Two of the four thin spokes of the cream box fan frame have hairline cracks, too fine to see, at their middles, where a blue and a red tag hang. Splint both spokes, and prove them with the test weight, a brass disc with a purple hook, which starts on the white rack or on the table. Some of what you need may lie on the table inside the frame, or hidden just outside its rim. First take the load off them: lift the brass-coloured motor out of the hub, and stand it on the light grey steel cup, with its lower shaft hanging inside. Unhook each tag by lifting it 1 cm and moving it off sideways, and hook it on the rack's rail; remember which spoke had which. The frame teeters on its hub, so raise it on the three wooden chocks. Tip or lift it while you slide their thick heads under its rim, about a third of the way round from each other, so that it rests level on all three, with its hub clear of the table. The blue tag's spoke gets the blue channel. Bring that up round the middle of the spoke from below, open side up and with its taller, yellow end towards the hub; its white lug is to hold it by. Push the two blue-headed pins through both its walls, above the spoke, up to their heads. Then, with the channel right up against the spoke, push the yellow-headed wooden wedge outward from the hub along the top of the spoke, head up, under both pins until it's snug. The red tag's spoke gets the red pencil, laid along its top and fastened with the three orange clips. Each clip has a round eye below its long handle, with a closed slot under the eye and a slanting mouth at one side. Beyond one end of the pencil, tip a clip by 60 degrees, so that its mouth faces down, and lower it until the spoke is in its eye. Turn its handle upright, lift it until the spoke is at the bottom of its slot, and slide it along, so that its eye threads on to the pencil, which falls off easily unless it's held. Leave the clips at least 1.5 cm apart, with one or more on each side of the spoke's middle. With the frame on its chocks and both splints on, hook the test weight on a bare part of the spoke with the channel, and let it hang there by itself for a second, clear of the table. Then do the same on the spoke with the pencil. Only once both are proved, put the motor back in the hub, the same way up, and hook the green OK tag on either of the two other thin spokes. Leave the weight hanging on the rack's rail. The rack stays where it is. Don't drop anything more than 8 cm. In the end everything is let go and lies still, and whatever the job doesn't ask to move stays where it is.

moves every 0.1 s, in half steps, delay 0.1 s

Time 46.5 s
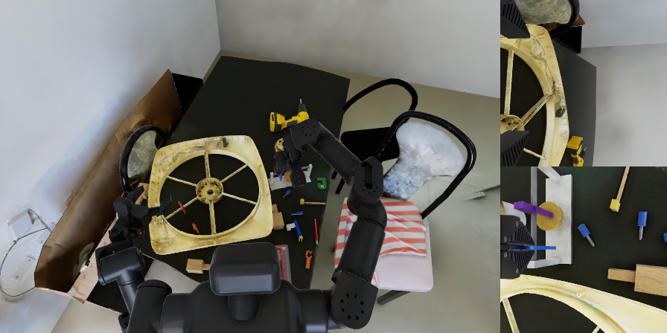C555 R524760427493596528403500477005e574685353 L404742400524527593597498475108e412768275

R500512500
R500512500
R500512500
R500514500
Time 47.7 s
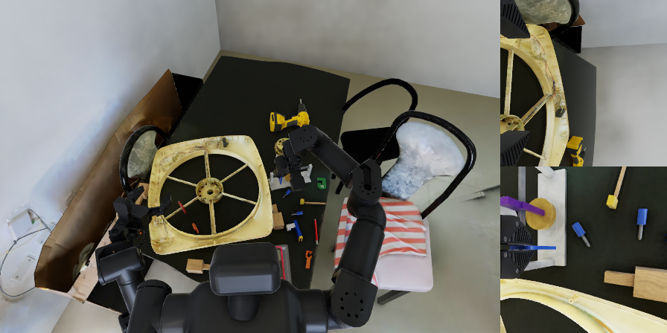C555 R524768427493596528403500477005e574688354 L404742400524527593597498475108e412768275

R498502510
R498502510
R498502508
R498502510
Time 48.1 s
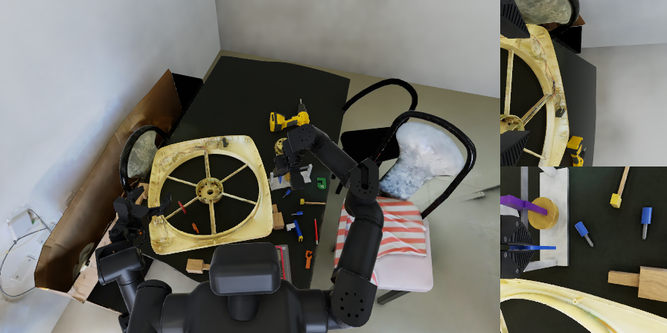C555 R524768429493596529403500477005e572688354 L404742400524527593597498475108e412768275

R498502510
R498502506
hold
hold
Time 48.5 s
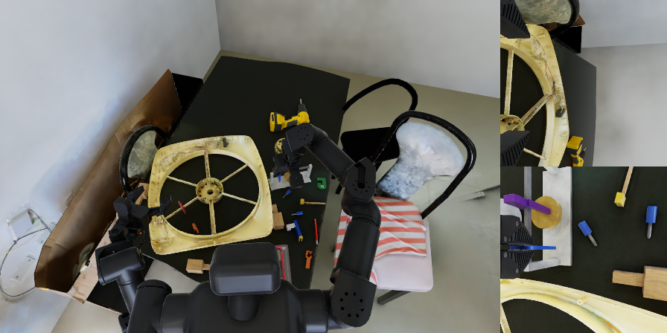C555 R523768430493596529403500477005e571688355 L404742400524527593597498475108e412768275

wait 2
R500502502
R498502506
R498500510
R497500512
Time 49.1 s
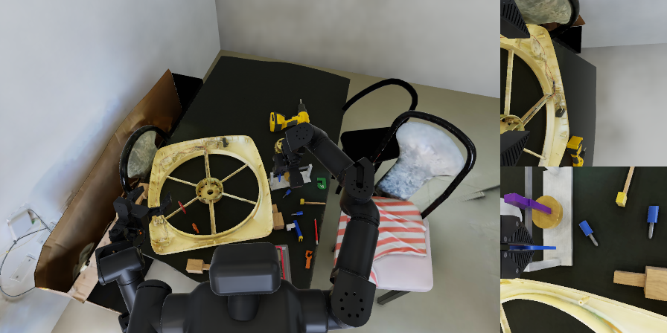C555 R523768431493596528403500477005e569688355 L404742400524527593597498475108e412768275

R498498510
R497498512
R497498514
R499498512
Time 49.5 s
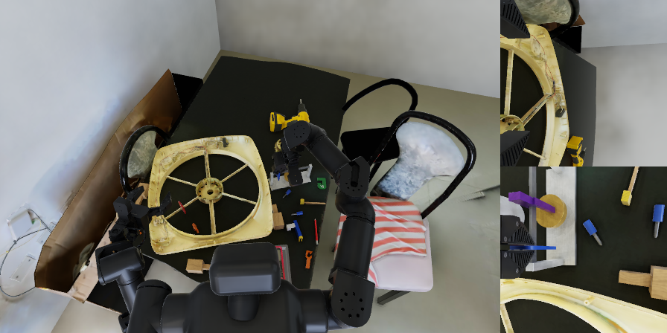C555 R522768434493596528403500477005e566688356 L404742400524527593597498475108e412768275

R500500506
R500500502
R500506500
R500512500
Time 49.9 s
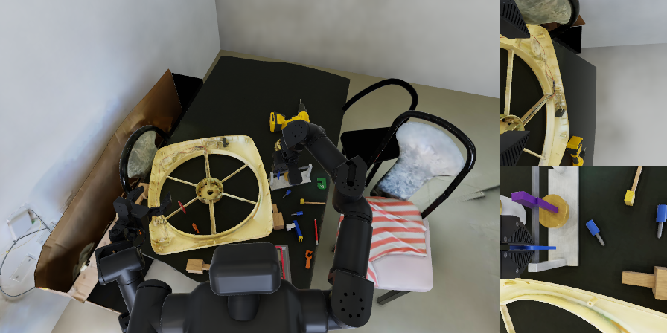C555 R522769434493596528403500477005e564688357 L404742400524527593597498475108e412768275

R500514498
R502506498
hold
hold
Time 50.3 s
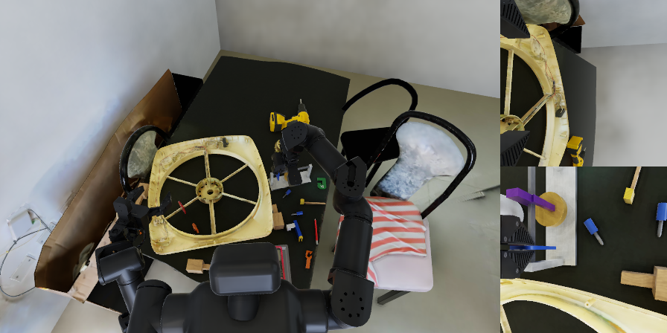C555 R522770434493596528403500477005e565689356 L404742400524527593597498475108e412768275

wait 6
R500500502502500500522
R500500502502500500522
R500502498500500500519
R498500500500500500508
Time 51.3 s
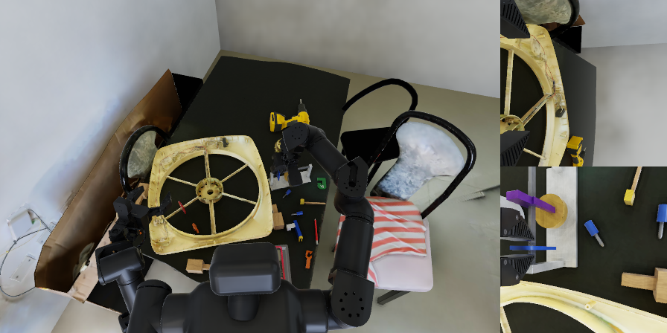C555 R523770434494595529403500477021e565689356 L404742400524527593597498475108e412768275

hold
hold
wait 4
R500490496
R500478492
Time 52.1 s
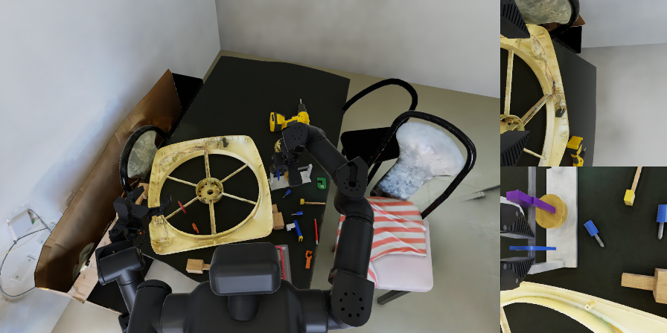C555 R522770434493595529403500477025e566688356 L404742400524527593597498475108e412768275

R504450490
R505428488
R504408494
R502400500
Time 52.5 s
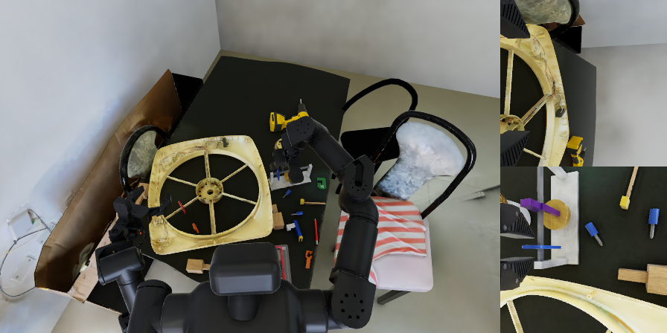C555 R523758431493596528403500477025e568684355 L404742400524527593597498475108e412768275

R504436506
R502478504
R504502498
R504502498
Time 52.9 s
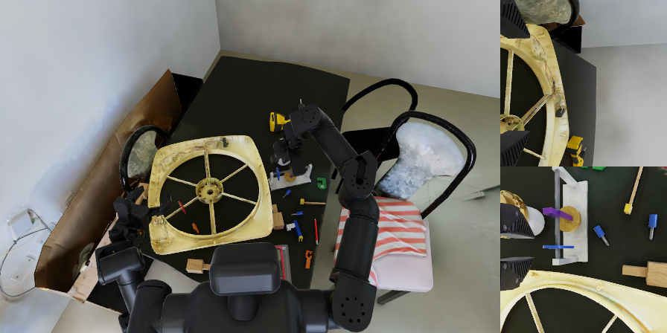C555 R523749432493595529403500477025e567680355 L404742400524527593597498475108e412768275

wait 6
R490502498498500504500e496502502
R458506490495498512500e494506502
R415512480493496524500e492514504
R373514466488494536500e492522506
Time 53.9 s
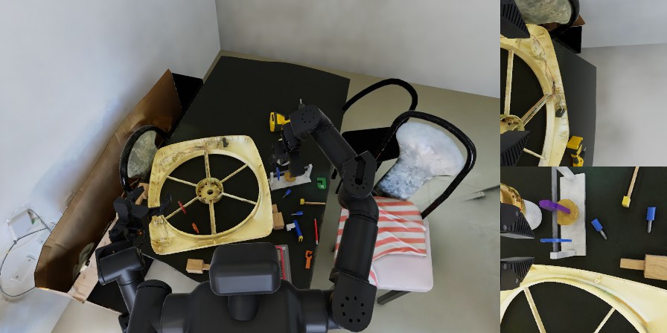C555 R515750430485595526403491477025e566681355 L404742400524527593597498475108e412768275

R340510449484494547500e492530506
R311500434479494557500e492536506
R293482421475496565500e490542506
R286458412469498573500e486548505
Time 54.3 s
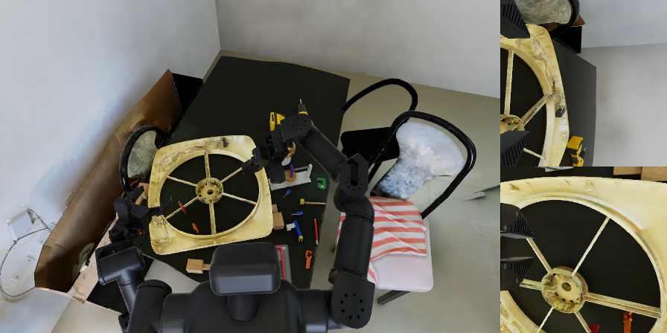C555 R478749418447584513416450478025e564688356 L404742400524527593597498475108e412768275

R288432407462500578500e484554503
R304408411456506580500e484558501
R325386422450512582500e484562497
R354374441446516582500e484566495
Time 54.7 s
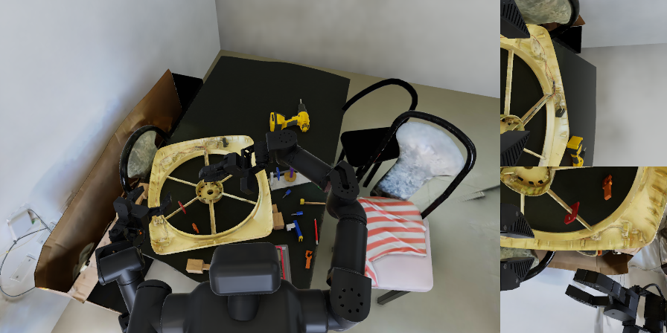C555 R437729401408540498460408504025e561699357 L404742400524527593597498475108e412768275

R387374467440522579500e482568491
R420388496435528575500e483570487
R449414522431534567500e483570483
R472452539427538557500e483570479
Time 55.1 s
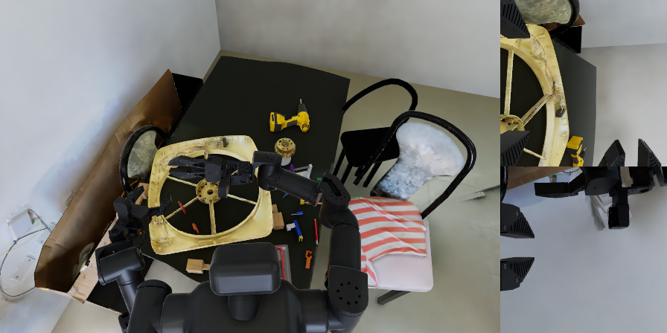C555 R420706400401491510512411544025e558711355 L404742400524527593597498475108e412768275

R492492544428538547500e483570477
R504534544426540537500e483570473
R513572533427538527500e483568469
R514600509429536517500e483564467
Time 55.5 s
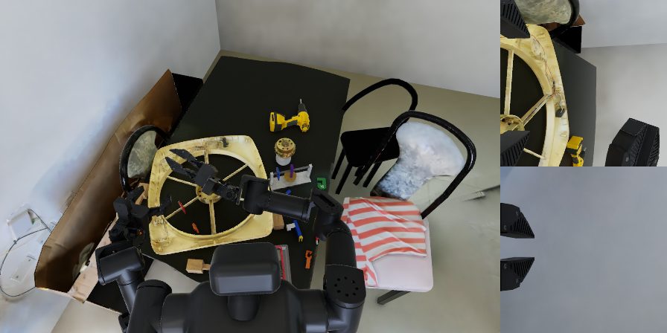C555 R420707411416476549554454570025e555724350 L404742400524527593597498475108e412768275

R515618487432532507500e484560465
R514624461438526501500e484556465
R517622443444522496500e486552463
R515614427450516490500e488548463
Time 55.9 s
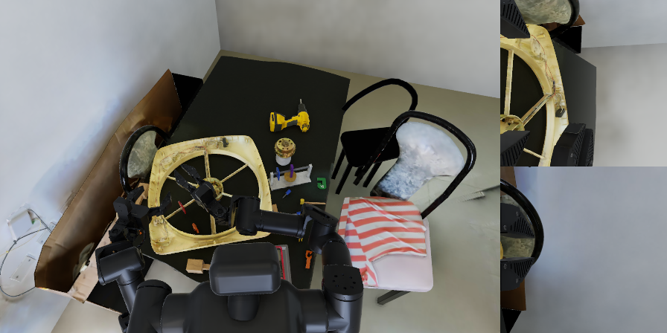C555 R425735407433508574573493567025e552737343 L404742400524527593597498475108e412768275

R514596417459512486500e488542465
R514578415465508486500e487536467
R514562419471504487500e491532472
R515548429478502489500e493526474
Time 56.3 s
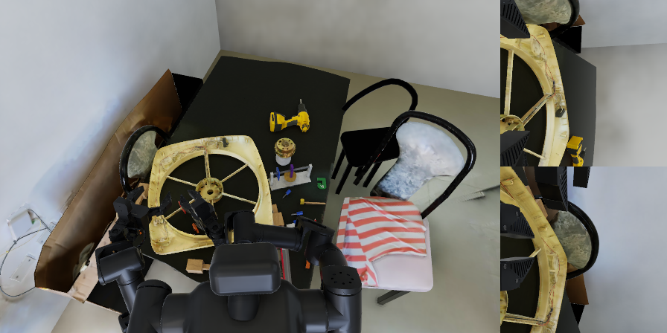C555 R428754390441535573578502563025e550744337 L404742400524527593597498475108e412768275

R513532443484500491500e495520480
R508522456488500493500e495514486
R503508476494500496500e494508492
R500502492e496504496
